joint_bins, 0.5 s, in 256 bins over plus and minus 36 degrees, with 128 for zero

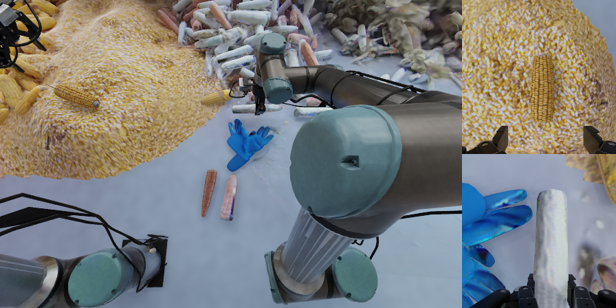R joints 94 -65 100 -125 -90 92, 586 -128 59, 0 0 -100, 100 3 0, 37. L joints 102 -74 72 -90 -87 -58, 575 579 321, 2 7 -100, -94 34 1, 88. Camera 93 0 753, 38 -2 -93, -1 -100 1

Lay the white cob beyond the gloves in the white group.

121 104 142 138 128 92 1 128 128 128 128 128 128 254
